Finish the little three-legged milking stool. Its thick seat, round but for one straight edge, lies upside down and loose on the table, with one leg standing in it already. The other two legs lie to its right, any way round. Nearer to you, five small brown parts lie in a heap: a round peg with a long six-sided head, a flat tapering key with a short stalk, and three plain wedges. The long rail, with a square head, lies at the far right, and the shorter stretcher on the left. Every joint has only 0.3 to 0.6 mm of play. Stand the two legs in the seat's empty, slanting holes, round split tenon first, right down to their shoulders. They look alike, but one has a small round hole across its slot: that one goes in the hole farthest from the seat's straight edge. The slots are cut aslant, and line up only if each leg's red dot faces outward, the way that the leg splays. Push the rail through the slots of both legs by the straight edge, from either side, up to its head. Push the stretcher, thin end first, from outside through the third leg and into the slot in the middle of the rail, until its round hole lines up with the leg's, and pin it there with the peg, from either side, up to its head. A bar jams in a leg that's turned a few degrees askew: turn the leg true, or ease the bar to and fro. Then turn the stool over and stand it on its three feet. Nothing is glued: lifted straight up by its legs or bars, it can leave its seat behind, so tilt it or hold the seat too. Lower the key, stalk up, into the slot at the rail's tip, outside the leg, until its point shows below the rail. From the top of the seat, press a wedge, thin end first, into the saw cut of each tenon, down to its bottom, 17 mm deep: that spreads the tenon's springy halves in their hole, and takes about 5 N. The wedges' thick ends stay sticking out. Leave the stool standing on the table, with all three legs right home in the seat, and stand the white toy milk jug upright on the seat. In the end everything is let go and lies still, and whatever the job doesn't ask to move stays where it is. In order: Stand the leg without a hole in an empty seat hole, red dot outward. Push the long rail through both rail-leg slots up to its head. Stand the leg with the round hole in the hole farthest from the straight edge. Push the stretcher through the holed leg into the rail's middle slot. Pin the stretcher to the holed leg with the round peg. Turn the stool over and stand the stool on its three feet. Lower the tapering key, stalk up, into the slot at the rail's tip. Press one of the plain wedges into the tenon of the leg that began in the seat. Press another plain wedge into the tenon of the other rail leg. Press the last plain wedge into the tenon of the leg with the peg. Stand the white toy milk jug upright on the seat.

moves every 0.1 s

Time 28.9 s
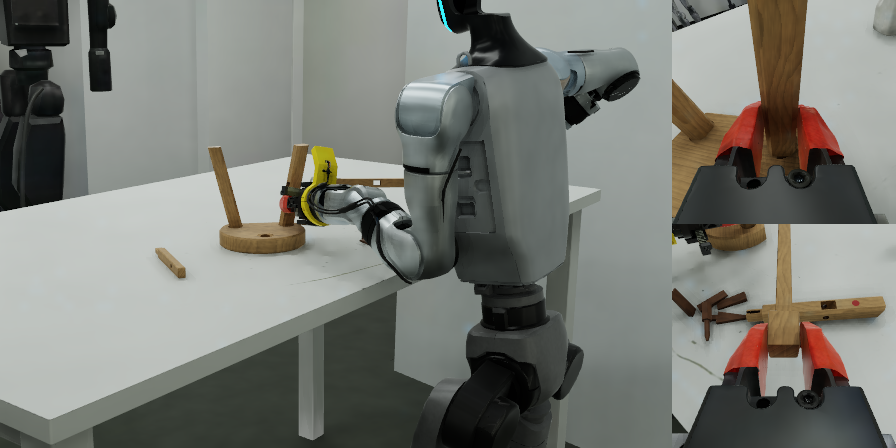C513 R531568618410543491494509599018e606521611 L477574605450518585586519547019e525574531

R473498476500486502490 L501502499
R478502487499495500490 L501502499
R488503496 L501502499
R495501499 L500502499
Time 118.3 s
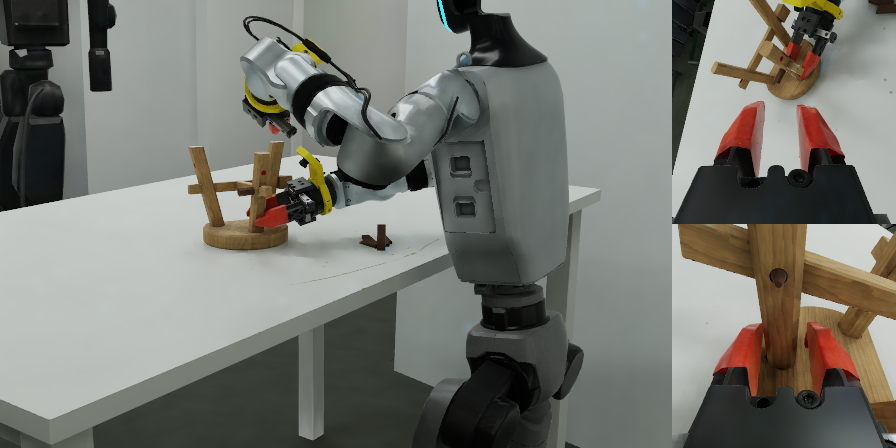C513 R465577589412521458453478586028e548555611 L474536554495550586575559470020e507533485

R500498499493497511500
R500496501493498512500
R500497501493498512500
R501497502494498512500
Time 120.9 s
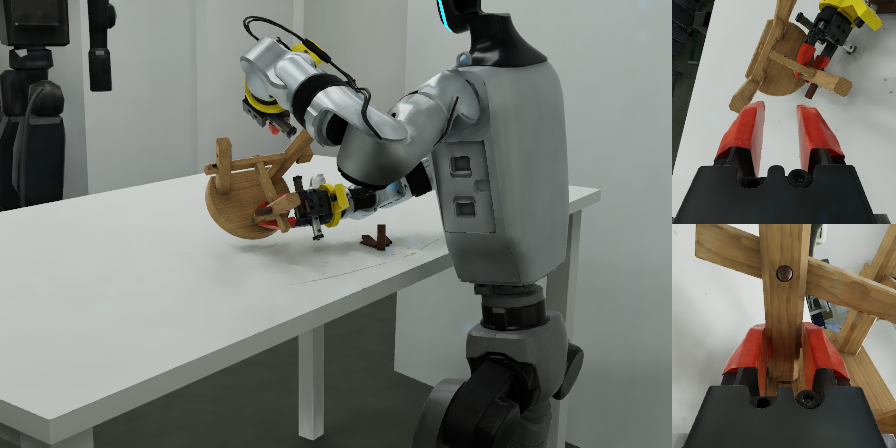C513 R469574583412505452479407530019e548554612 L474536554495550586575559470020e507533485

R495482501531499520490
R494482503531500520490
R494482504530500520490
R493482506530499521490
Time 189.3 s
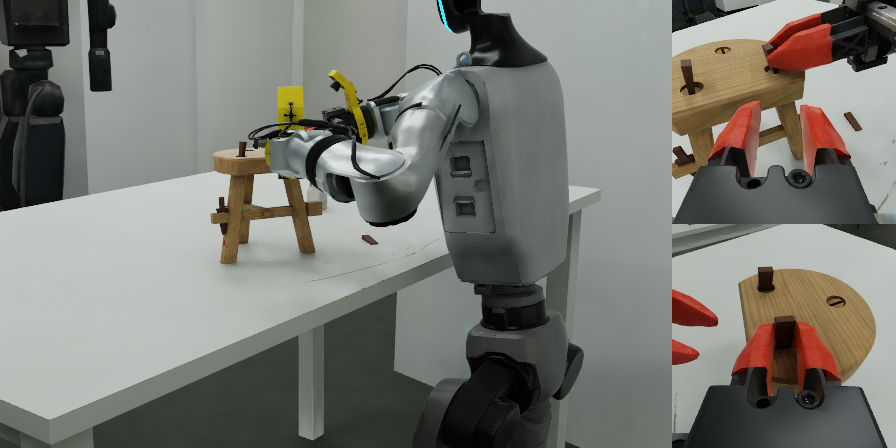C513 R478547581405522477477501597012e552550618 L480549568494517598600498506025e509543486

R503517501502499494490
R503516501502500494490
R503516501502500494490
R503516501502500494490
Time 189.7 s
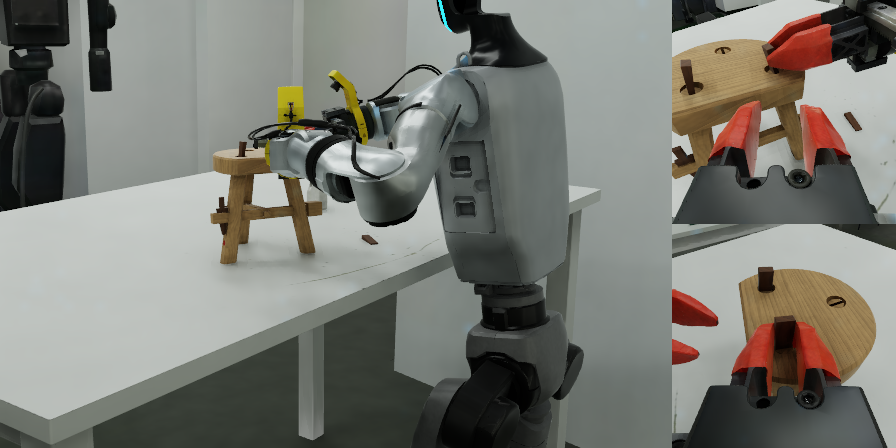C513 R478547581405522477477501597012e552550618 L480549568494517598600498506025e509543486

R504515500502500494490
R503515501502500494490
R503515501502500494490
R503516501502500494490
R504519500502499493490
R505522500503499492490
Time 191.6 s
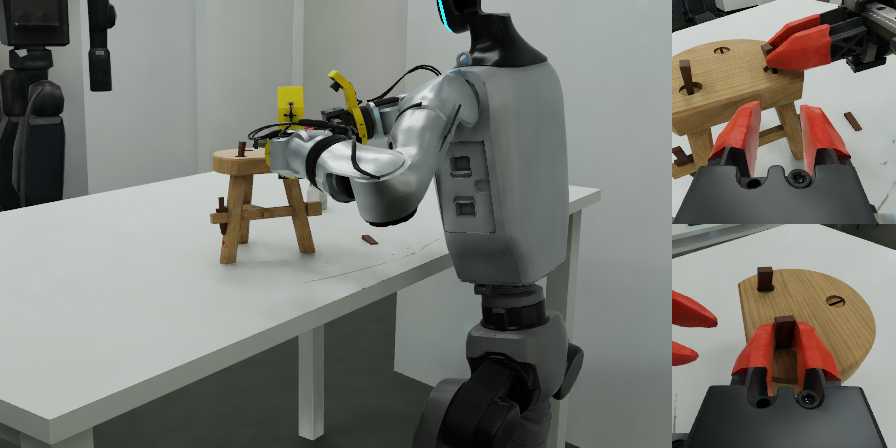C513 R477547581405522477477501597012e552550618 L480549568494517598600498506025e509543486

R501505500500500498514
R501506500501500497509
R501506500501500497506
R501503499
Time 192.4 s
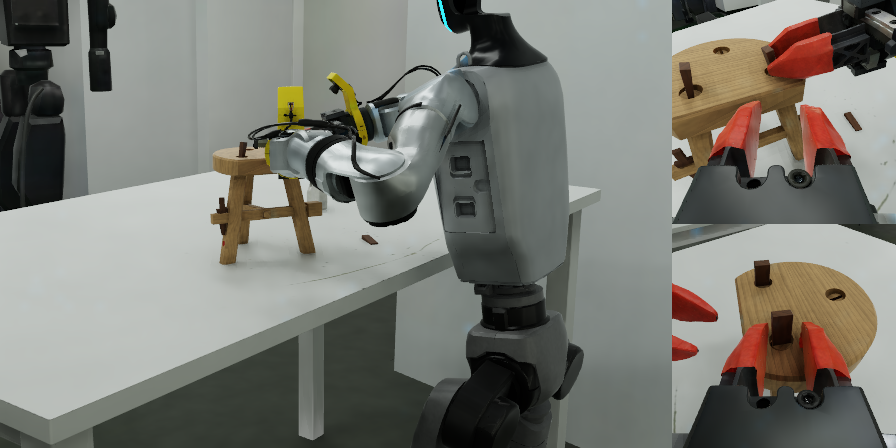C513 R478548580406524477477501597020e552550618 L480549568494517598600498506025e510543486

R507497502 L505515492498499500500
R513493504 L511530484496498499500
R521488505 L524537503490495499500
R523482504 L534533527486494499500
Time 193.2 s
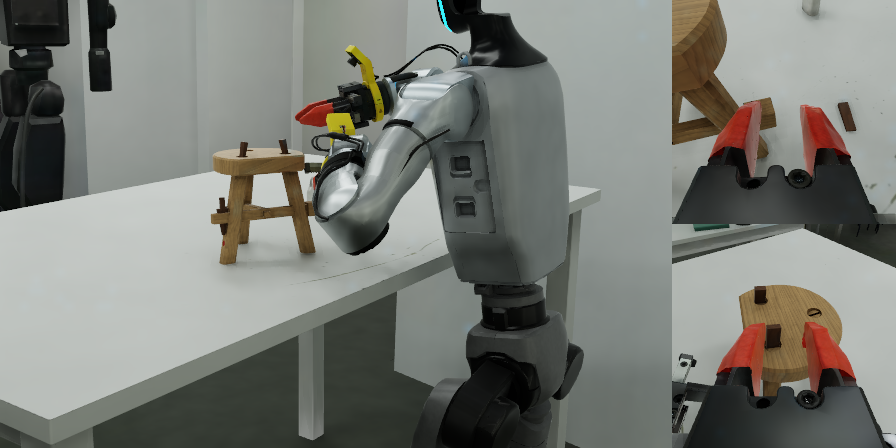C513 R482538586405521476475499597028e555545623 L495565585477539589596497527025e501556503

R467500543497501503508 L557551535474494491500
R464507545497501503500 L551550534473494495500
R476505530499501503500 L533534520481497498500
R488499514500501503500 L516520506489500501500
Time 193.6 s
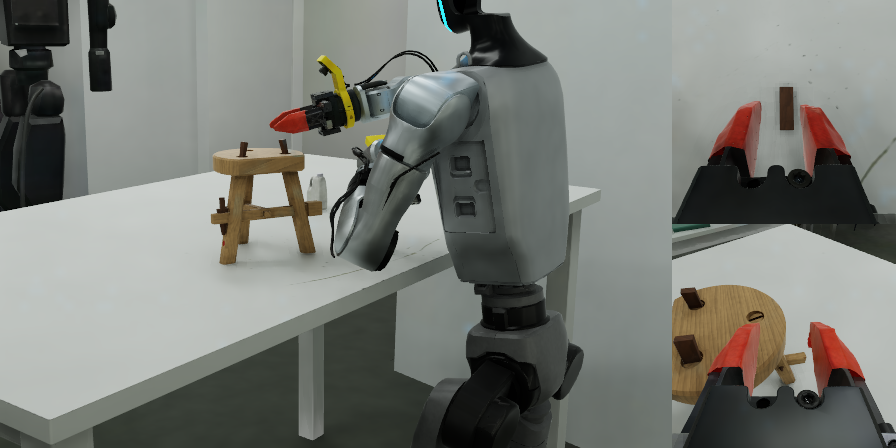C513 R473543599405522476476502597032e555544623 L509578595474560575594497535025e505569529

R497492502501500504500 L503507497495501502500
R498490500500500505500 L505500500
R498489500500500505500 L505499501
R498490500500500504500 L505498502
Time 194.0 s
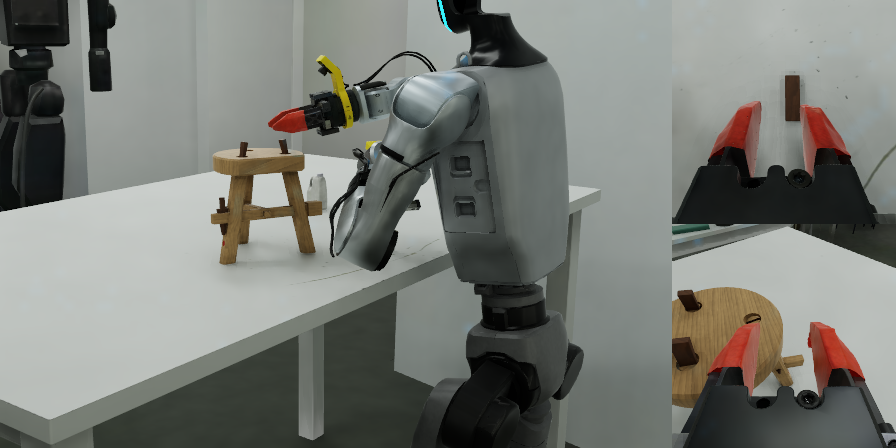C513 R473542599405521477476502597032e555544623 L509580595473563573594499535025e505569529

R499493500 L504498502
R499494500 L503498501
R500496500 L502499501
R500497500
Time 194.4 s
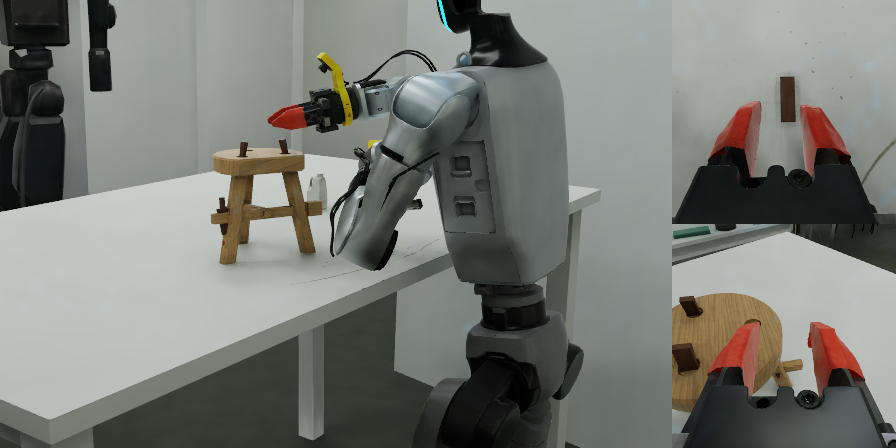C513 R472541599405519477476501597032e555544623 L510579595474562574594499534025e505569529

hold
hold
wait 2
L500507502
L501513504501500501500
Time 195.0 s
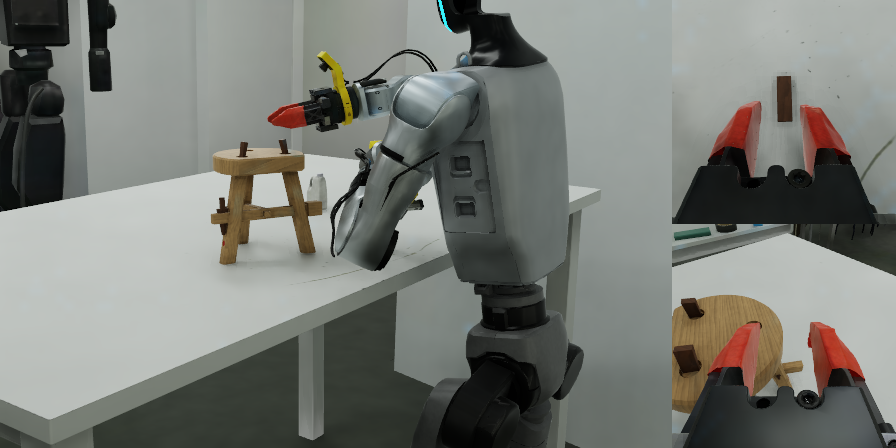C513 R472540599405519476476501597032e555544623 L511580595475562574594498533025e506569529

L501517505
L500512504
L499510504
L499509503
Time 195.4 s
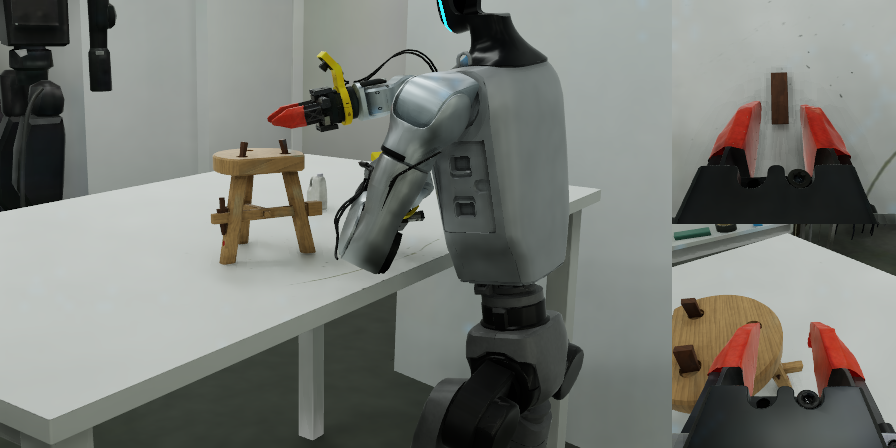C513 R472540599405519476476501597032e555544623 L511584597474561575594499533025e507570528

L499510503
L499509503
L498508504
L498507505
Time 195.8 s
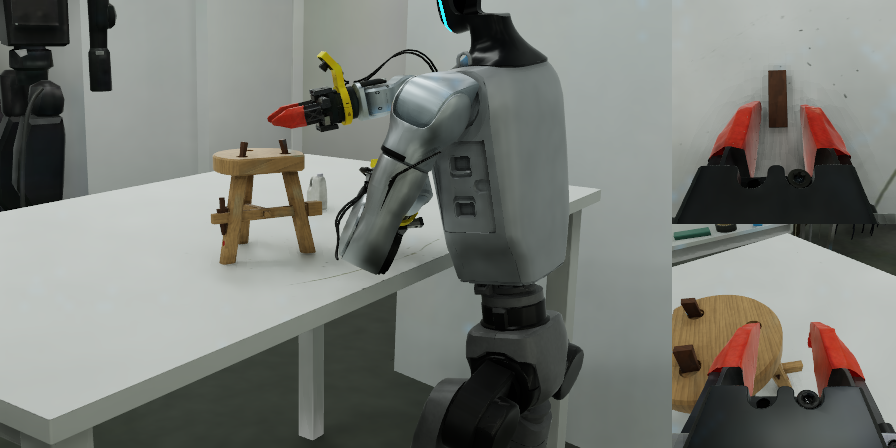C513 R472540599405519477476501597032e555544623 L511587598474562574594499533025e507570528

L498505505
L498502504501499500493
L499502501500499500493
L498502499500499500495
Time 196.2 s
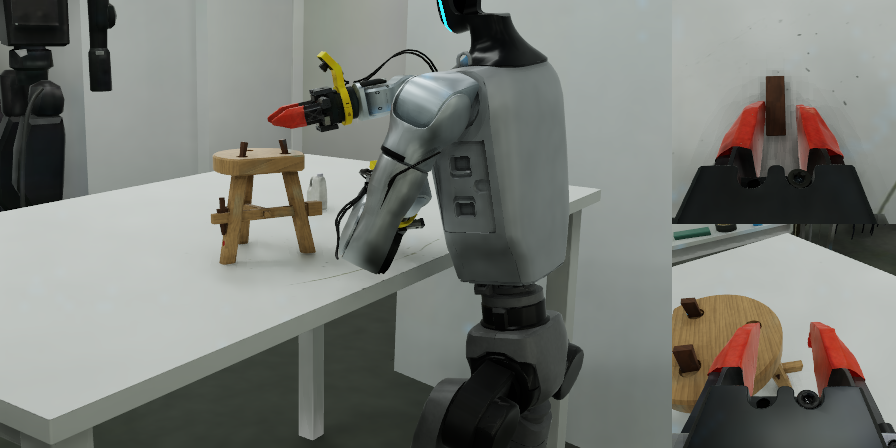C513 R472540599405519477476501597032e555544623 L511588600475561575594498533019e507570528

L499502499
L498501499
L499501499
L499501499499500500482
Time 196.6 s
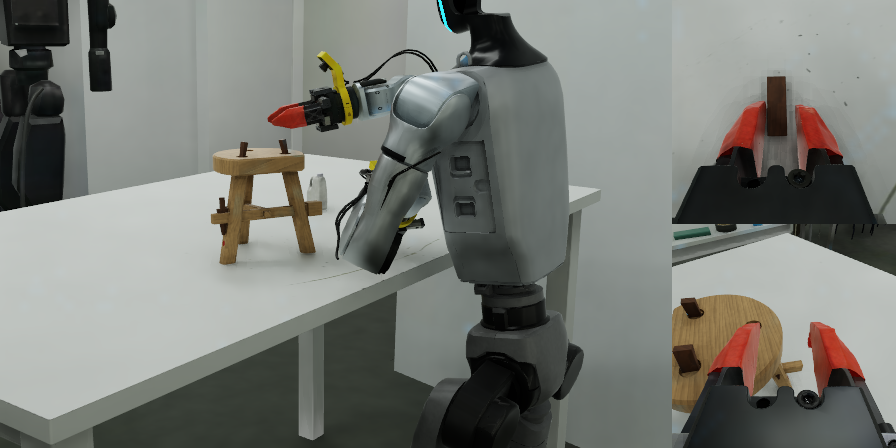C513 R472540599405519477476501597032e555544623 L511588600474561575594498534015e507570528

L499501499499500500482
L499501499499500500489
L499501499499500501489
L499501499500500500489
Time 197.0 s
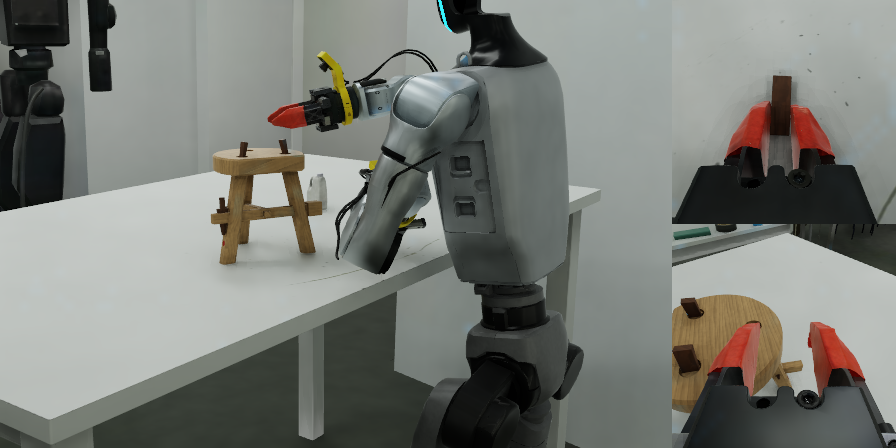C513 R472540599405519477476501597032e555544623 L511588600474561575594498534012e507570528

hold
hold
hold
hold
R514496499498490505500
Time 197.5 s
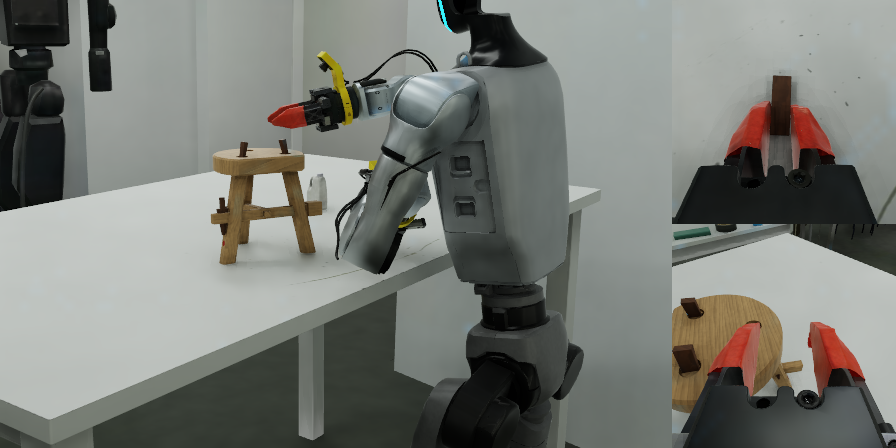C513 R473541599405518475475501597032e557544624 L511588600474561575594498534012e507570528

R527492499496480509500
R537487499494474513500 L499476499502504500490
R538482496493472515500 L498451497504507500490
R539482497493472515500 L495429496512516499490
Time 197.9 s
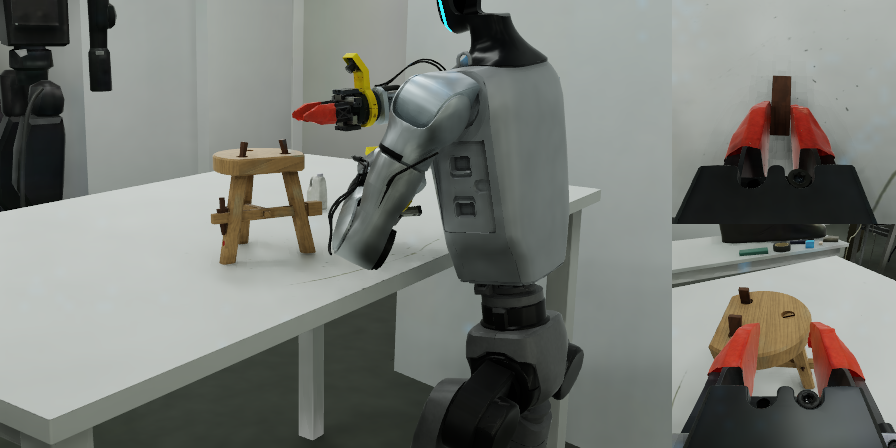C513 R485538599415504447448504585032e567544625 L509579599477559577596499529012e503567529

R539483499494473515500 L496425494517523498490
R540485500494473514500 L493426491519526498490
R541486501493473514500 L497424492520528497490
R541487501493473514500 L494431491522527498490
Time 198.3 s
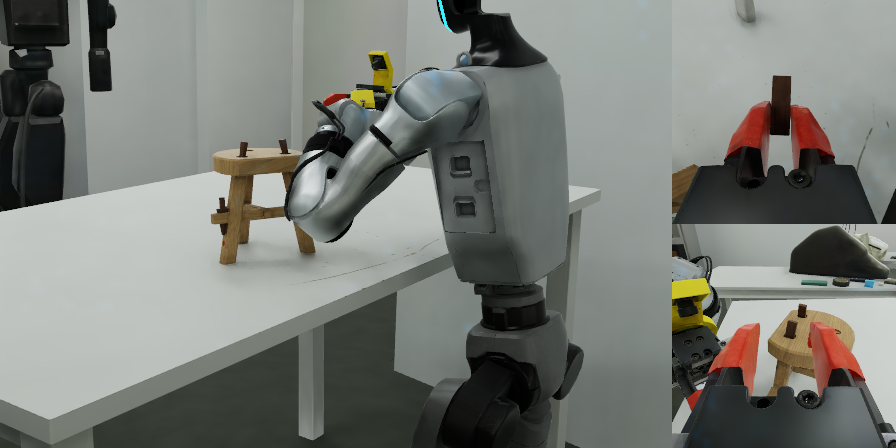C513 R498533598438487423422499563032e570545624 L507556596504543590600495498012e491558525

R541486501492473513500 L493437491523526498490
R527491501494482508500 L487446491525523500490e500496479
R513496502496492504500 L483452491525521501490e502497478
R504498501498498502500 L482455491527521502490
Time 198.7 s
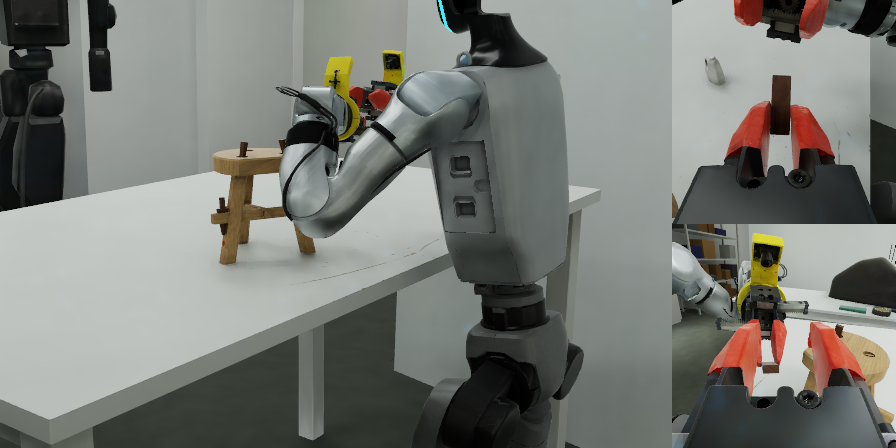C513 R507530599455478413412494547032e570546624 L505540593533519592594495467012e490555518

R502499501 L484454491528522502490
L487469493519514503490
L492482496510506502490
L497491499505501502490
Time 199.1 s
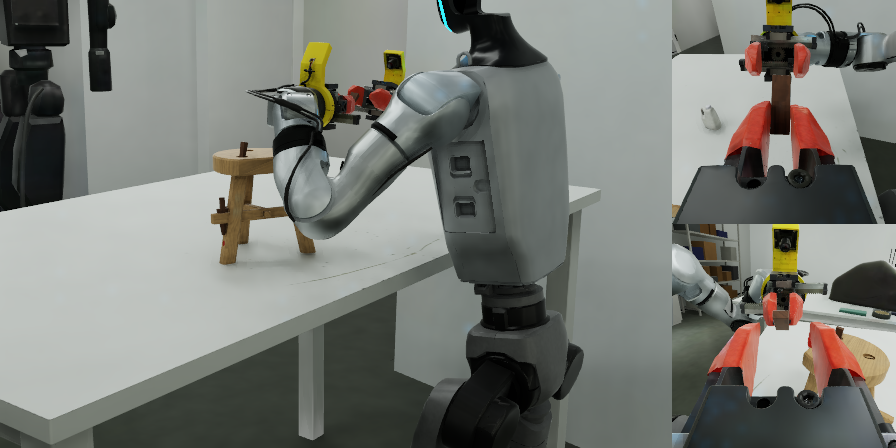C513 R507530599455477413412493547032e570546624 L502532591548503588588502452012e491555517

L498492500504500502490
L498493500503499502490
L498494500
L498495500
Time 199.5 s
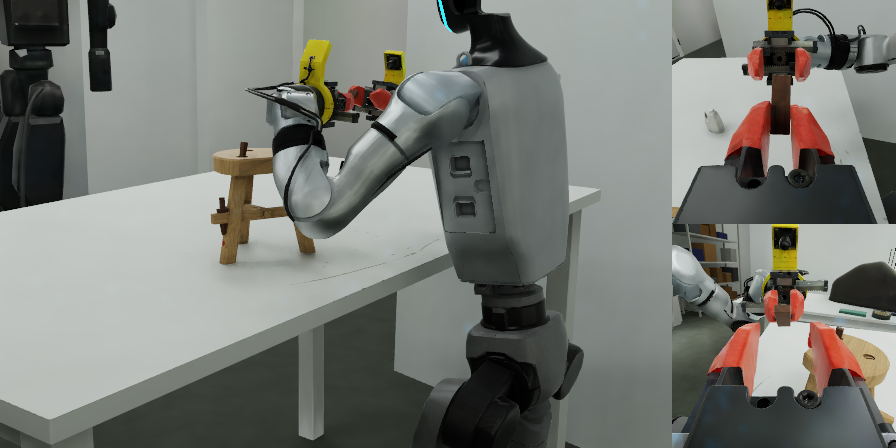C513 R507530599455477414412494547032e570546624 L501531591547502588588504453012e491555517

L499497500
L499498500
hold
hold
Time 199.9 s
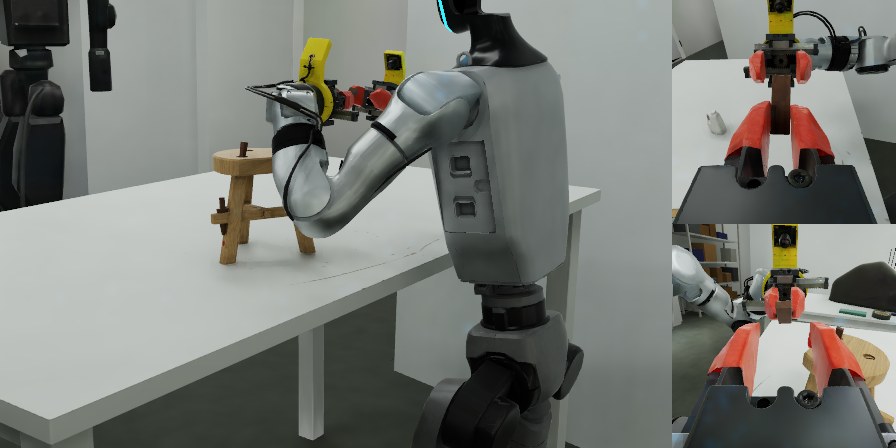C513 R507530599455477414412494547032e570546624 L501530591547502588588505453012e490555517

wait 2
R496499492
R494498487501501500500
R494498485
R494499486503501500500
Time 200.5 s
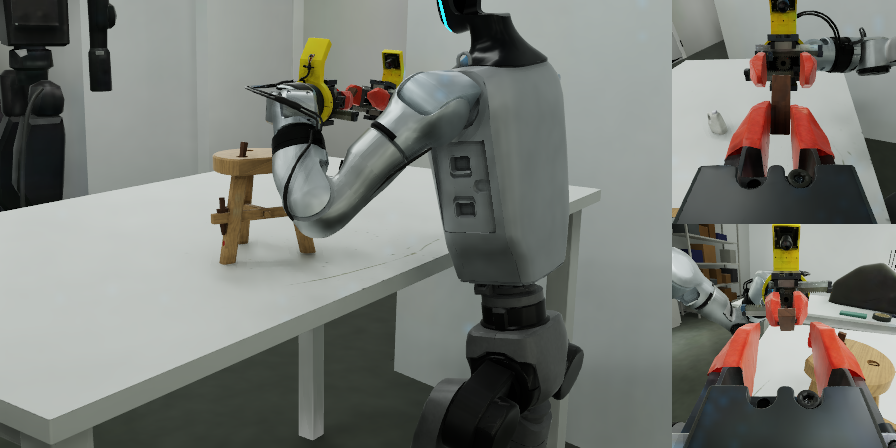C513 R506529595455476414412494548032e570546624 L501530591547502588588505453012e490555517

R494499488
R495499489
R496500491
R496500491
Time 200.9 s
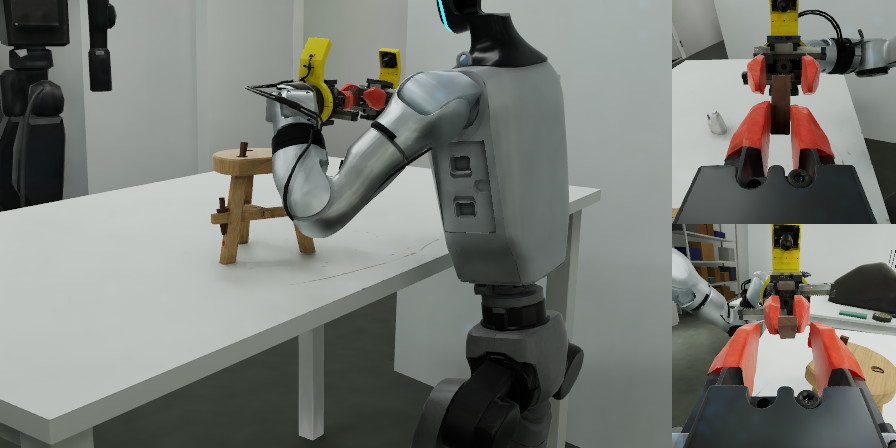C513 R504529592455477414412493548032e569547624 L501530591547502588588505453012e490555517

R496499491
R496499491
R497500494502500500467
R498501497502500500467
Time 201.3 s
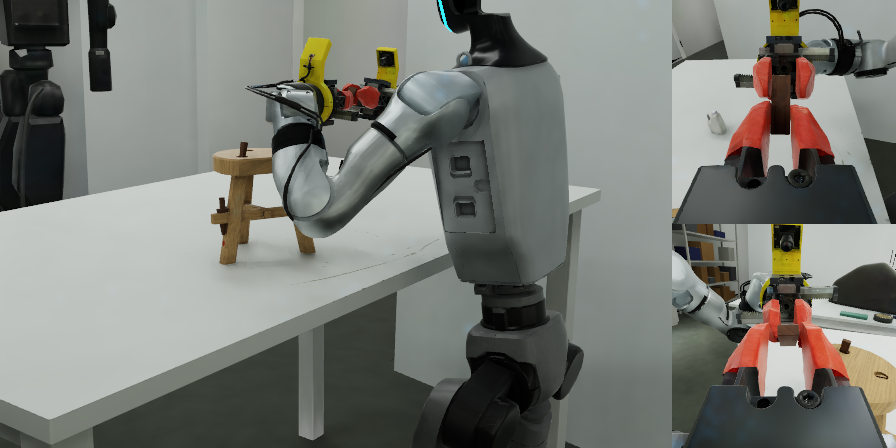C513 R503528590454477414413493548016e568547623 L501530591547502588588505453012e490555517

R499501499502500500481
R500501498502499500488
R500501498502499500488
R501501498501499500488
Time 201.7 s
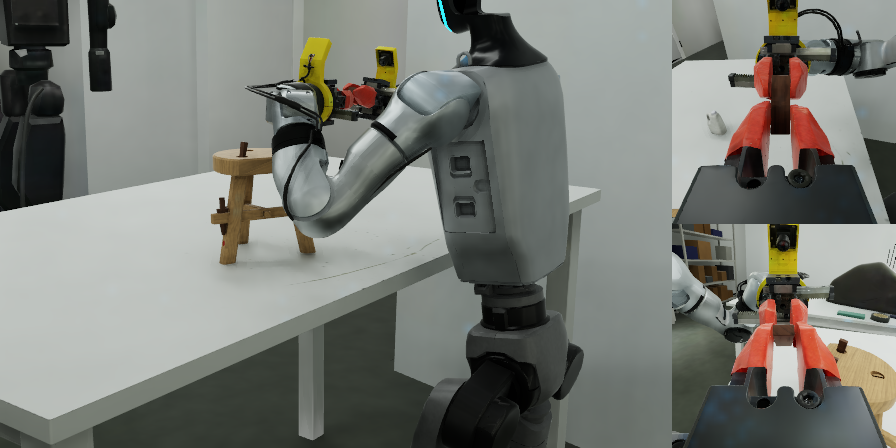C513 R502528590454478414413493549012e568547623 L501530591547502588588505453012e490555517

R501501498
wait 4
L500500500500500500514
L500500500500500500514
L500500500500500500512
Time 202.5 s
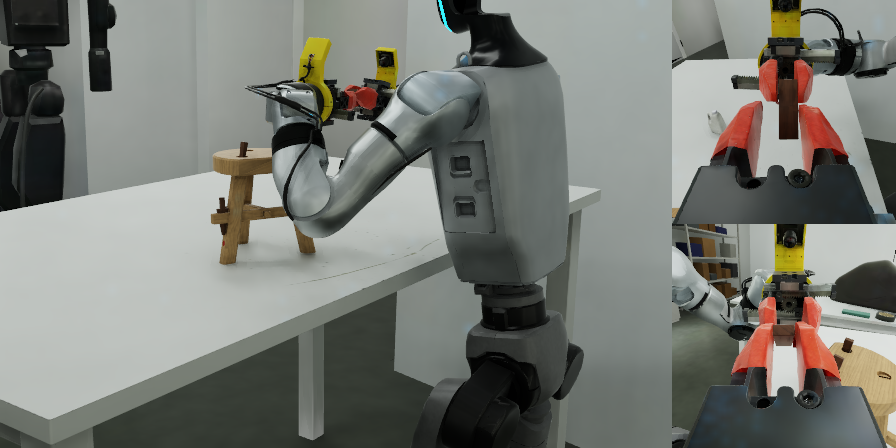C513 R503529589455479413412492547012e567546624 L501530591547502588588505453024e490555516

R498499503
R484495501507509494490 L496499491
R470492499514516489490 L491499482
R462491496519519484490 L488499475
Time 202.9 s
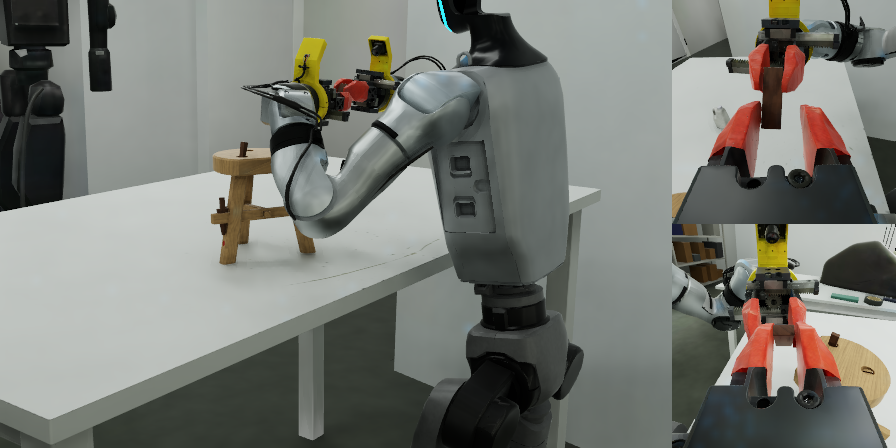C513 R498527588448492415416493553012e565542626 L498530588544502590589506455025e491554513

R459493498519521483490 L489498474
R455497504519525483490 L496501469493497499500
R452501510520529484490 L502504465485492499500
R449511517521532485490 L496517469479490500500
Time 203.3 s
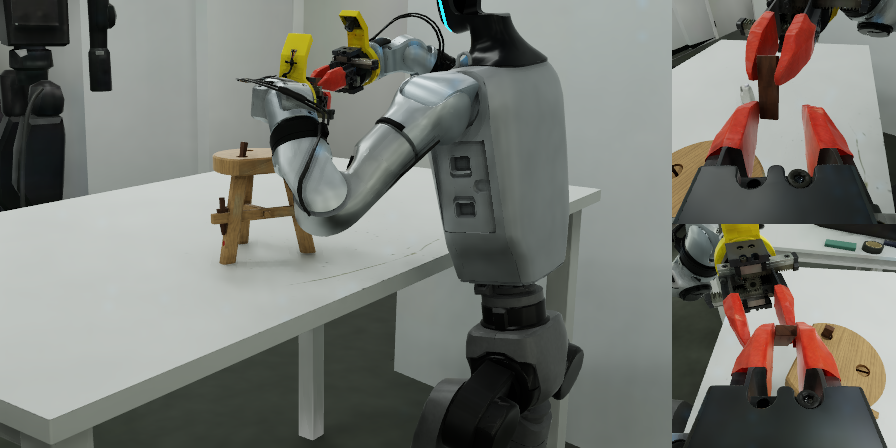C513 R489525579442523422420495559012e553530627 L489530579528511595596504471028e493551505

R444519525523536486490 L490526476479492499500
R440525534525540487490 L480537487480495498500
R454528518522529484490 L462539498483489500500
R468532503517519484490 L467528501490491501500
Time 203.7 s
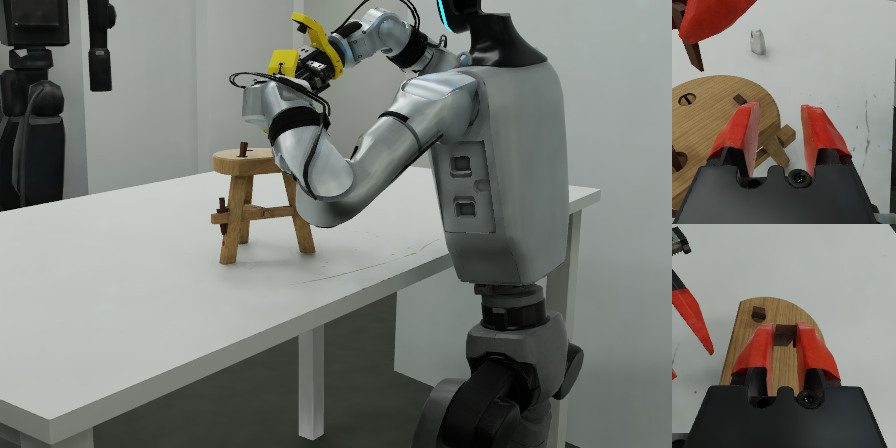C513 R470532584424550459445483582012e540522622 L482541574521531593598497479026e494547500

R473531510515518488490 L485515500495496500500
R485520510509511493490 L496505499
R492507508504506498490 L499503499
R497499508501503501490 L499502499
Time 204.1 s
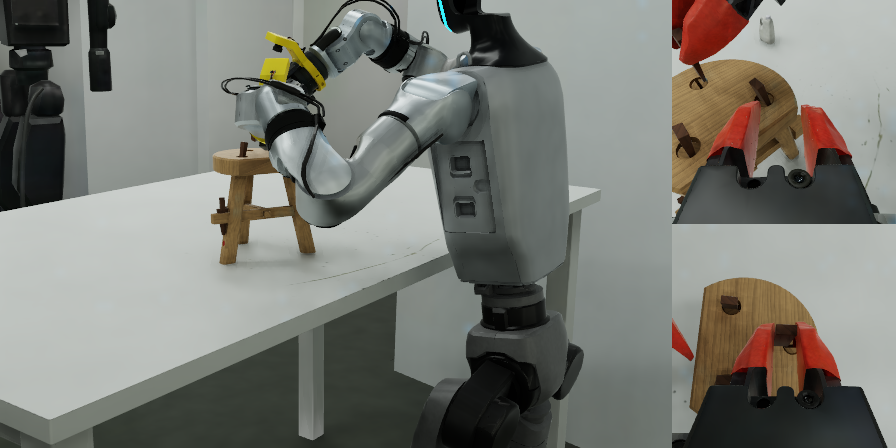C513 R466539585425561473453481586012e533520617 L480544574519533593598497481026e494547500

R497497505
R497496504
R497496503
R498497502
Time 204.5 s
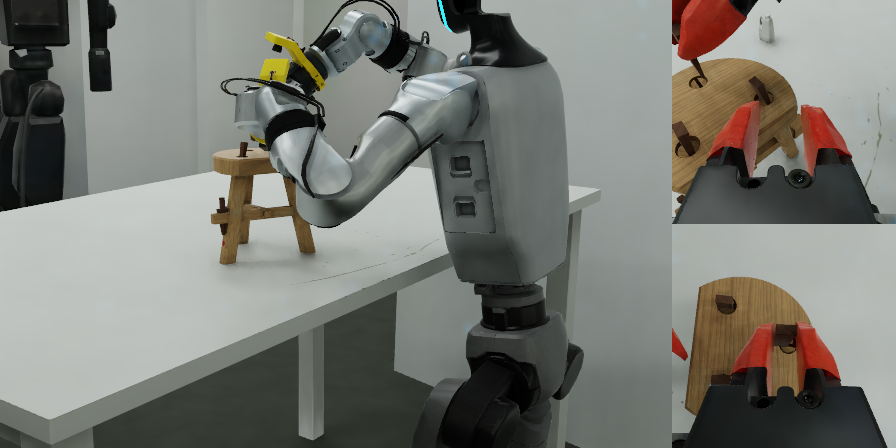C513 R465539586425560474454480586012e534520617 L480544574519533592598497481026e494547500

R499497501
R499497501
R499497500
hold
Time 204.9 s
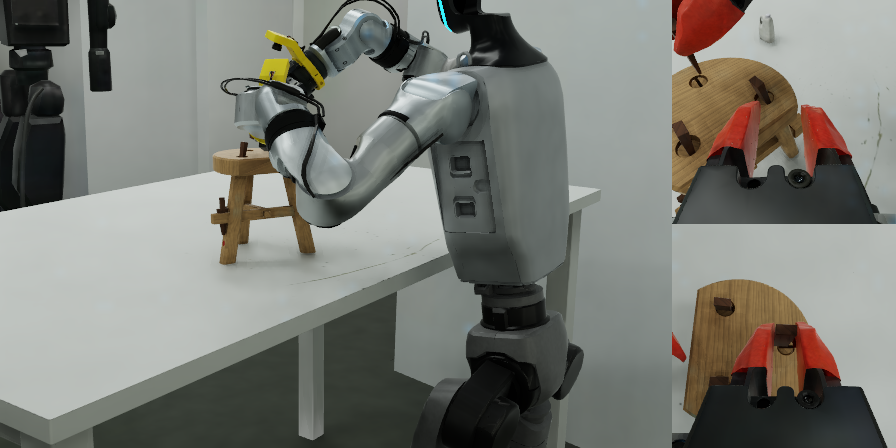C513 R465539586424560474454479586012e534520617 L480544574519533592598497481026e494547500

hold
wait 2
R499504500503499501490
R498507501506499502490
R499507500505499502490
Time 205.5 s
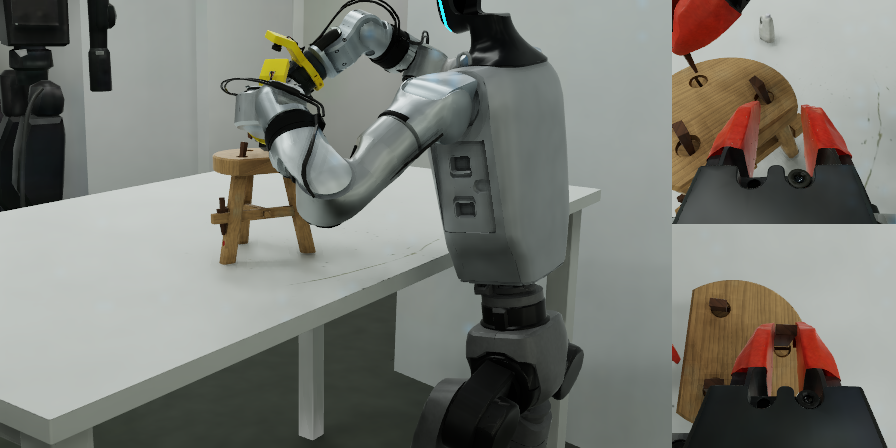C513 R464539587423559476454475585012e534520617 L480544574519533592598497481026e494547500

R499509501505499501490
R499510501506498502490
R499509501506498502490
R500510500503499501490
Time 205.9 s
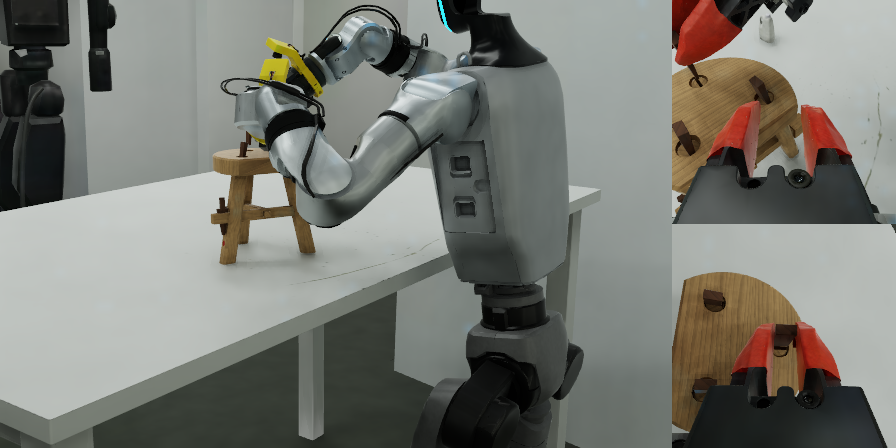C513 R464541587422558478453469583012e534521617 L480544574519533592598497481026e494547500

R500510502
R500509502
R500505501
R500503500
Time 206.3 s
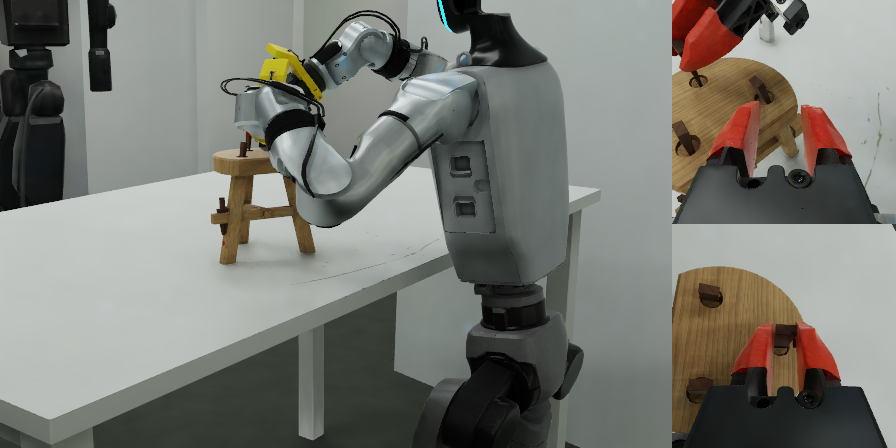C513 R464543587422558478454469583012e534522617 L480544574519533592598497481026e494547500

R500503500
R501503500
R501503500
R501503500
hold
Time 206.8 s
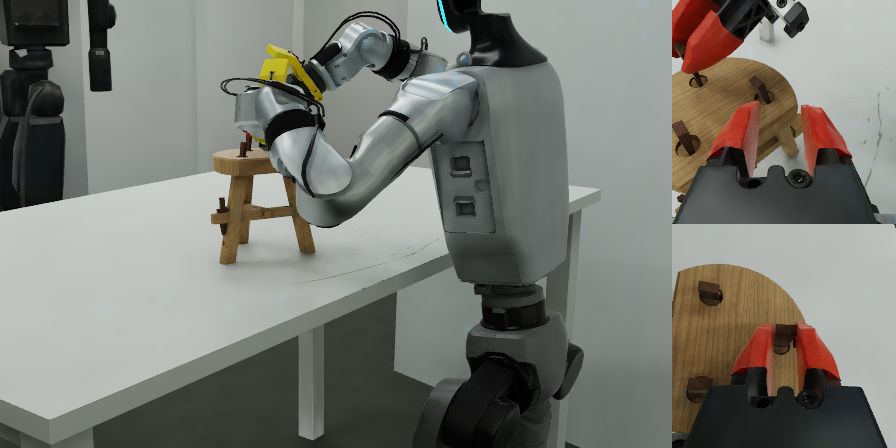C513 R464543587422558478453469583012e534523617 L480544574519533592598497481026e494547500

hold
hold
hold
R499501501499499501490
R499502501499499503490
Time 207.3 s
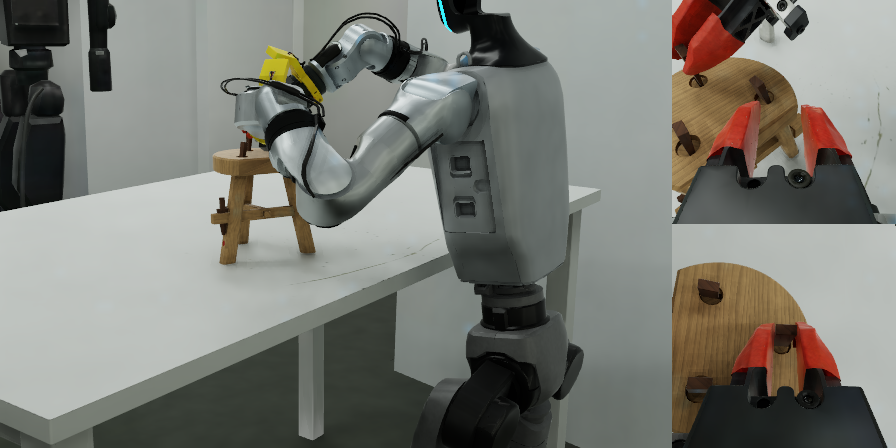C513 R464544587422558477453469583012e534523617 L480544574519533592598497481026e494547500

R499502501
R500501500
R499500500
R498500500
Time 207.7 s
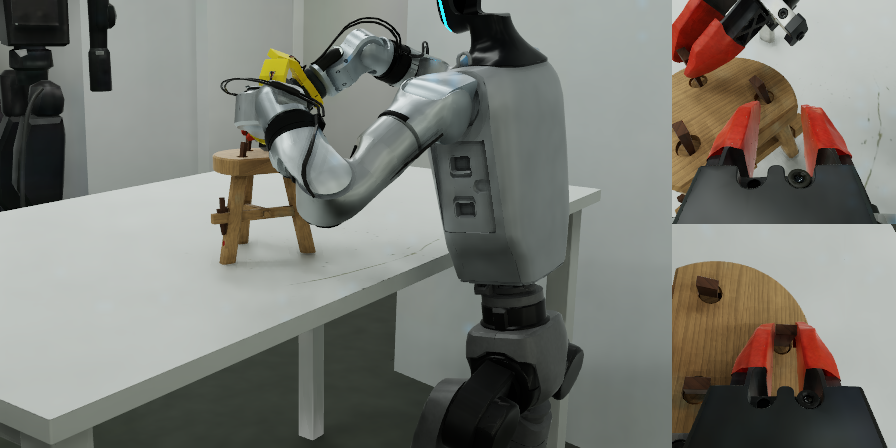C513 R464545587421556477453469583012e535524618 L480544574519533592598497481026e494547500

hold
R499501500
R500501500
R500502500
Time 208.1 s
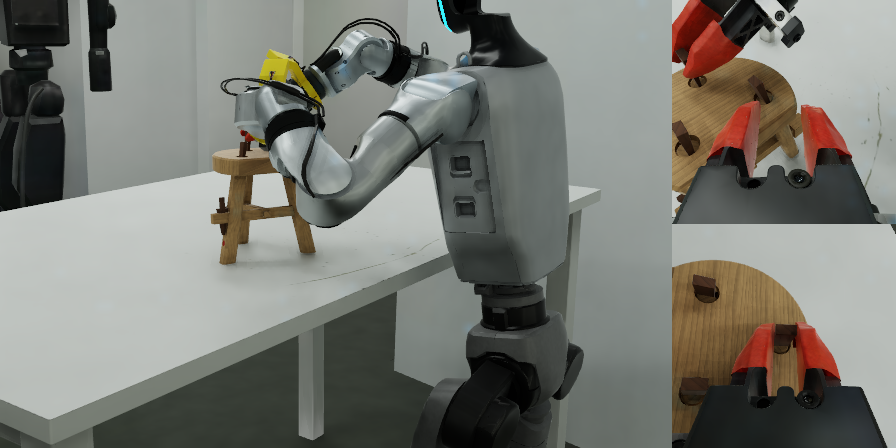C513 R463545588421556477454468583012e535524618 L480544574519533592598497481026e494547500

hold
hold
hold
hold
R500507501499500499490
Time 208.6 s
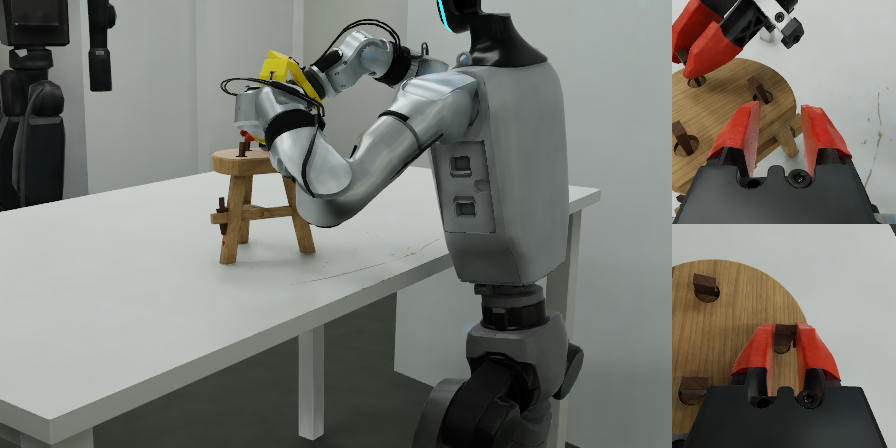C513 R463545588420556477454468583012e535525618 L480544574519533592598497481026e494547500

R500512502499500498490
R500515504500501497490
R502517504501501495490
R503517504501501495490
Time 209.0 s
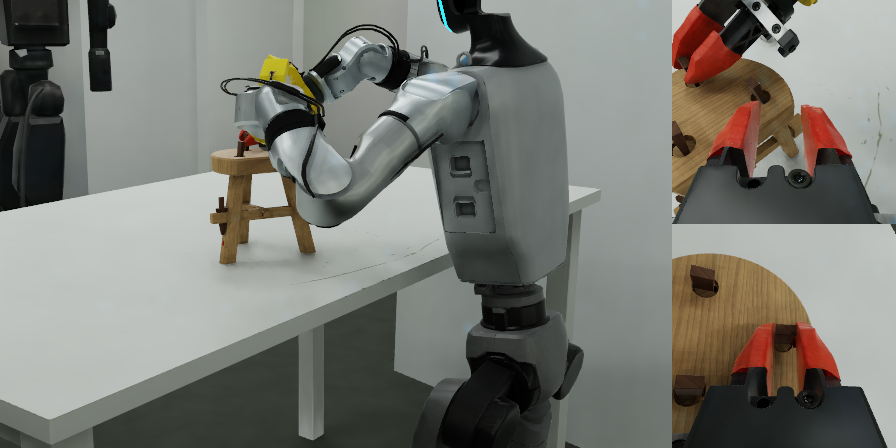C513 R463547588420555477454469583012e535526618 L480544574519533592598497481026e494547500

R504517504501501494490
R504518505501502494490
R504517505501502494490
R505517505501502494490
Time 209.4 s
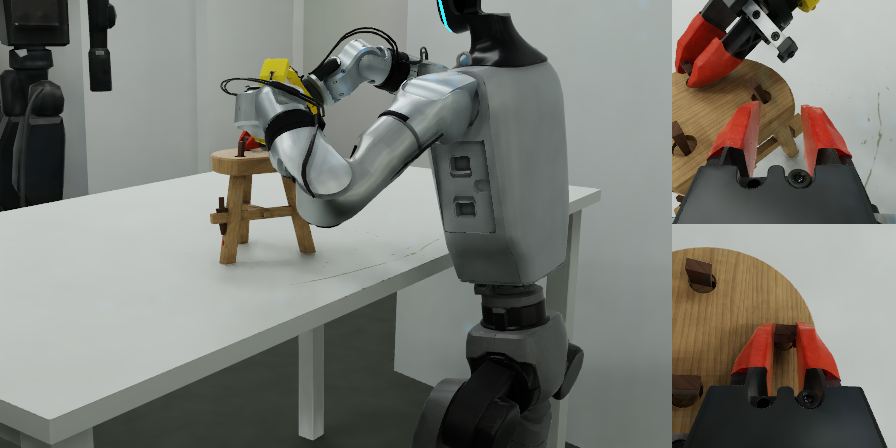C513 R463548588421556476454469583012e535526618 L480544574519533592598497481026e494547500

R506519505501502493490
R506519505501502493490
R506519505501501493490
R506519504501501493490
R505518505501502493490
R505517505501502493490
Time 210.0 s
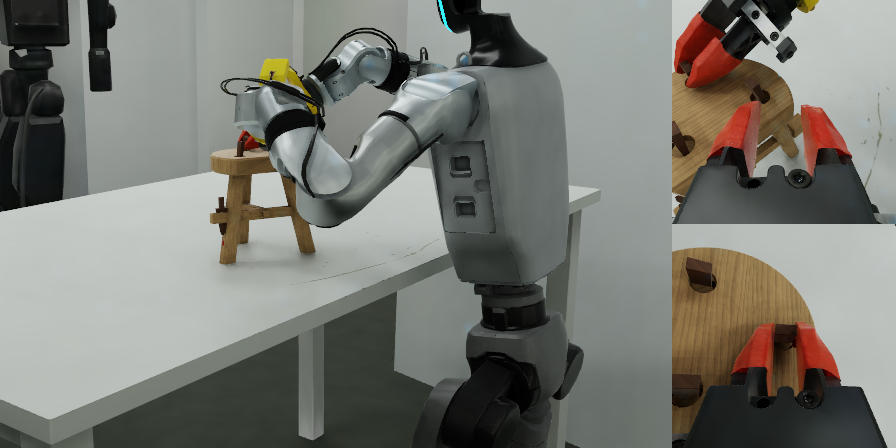C513 R462548588420556476454469583012e535526618 L480544574519533592598497481026e494547500

R506517505501502493490
R506518505501502493490
R506518505501502493490
R506518505501502493490
R503509502500501497490
R500501500500500500490
R501502500
R501504501
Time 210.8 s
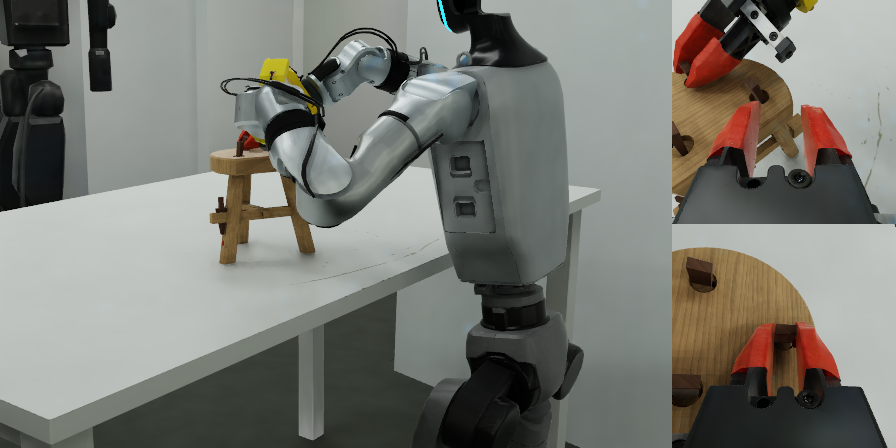C513 R462548588420556476454469583012e535526618 L480544574519533592598497481026e494547500

R501504502500501498514
R501505502500501498509
R501504502500501498507
R501504501
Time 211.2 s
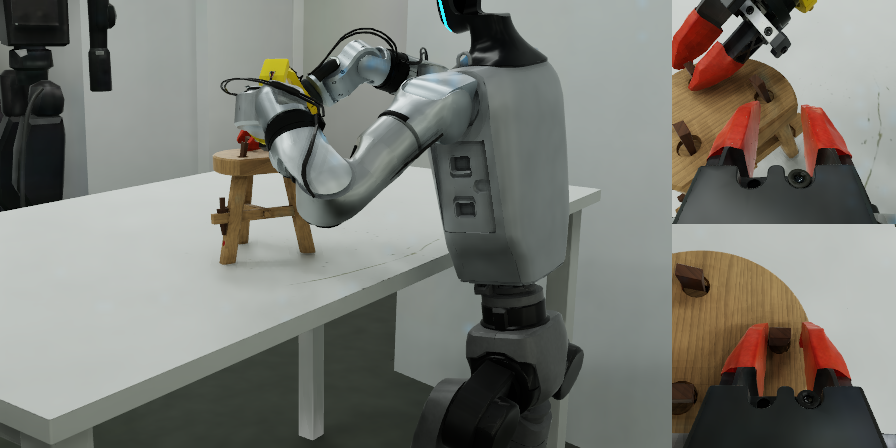C513 R462548588420556477454469583021e535526618 L480544574519533592598497481026e494547500

R502504500
R501504500
R501503500
R501503500
R505498501 L496500496501500507500
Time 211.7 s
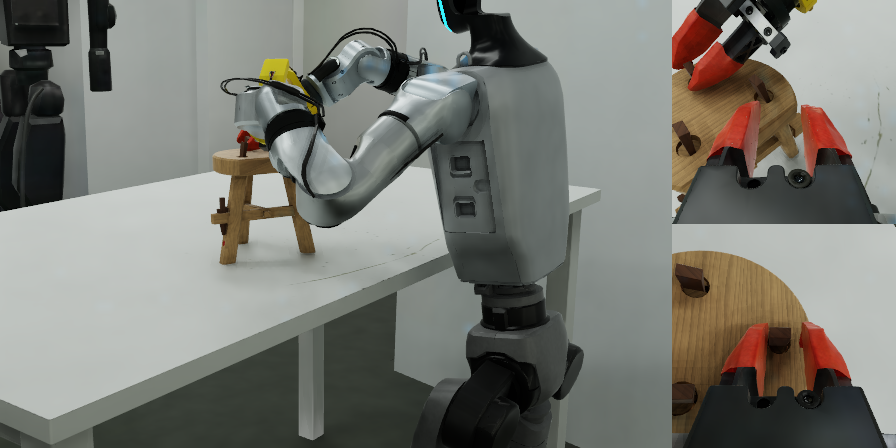C513 R462548588420556477454469583021e535526618 L480544574519533592598497481026e495547500

R508494502 L493501492503499513500
R511489503 L489500490505499518500
R512486502 L489497490507499519500
R512481502 L488496490507499520500
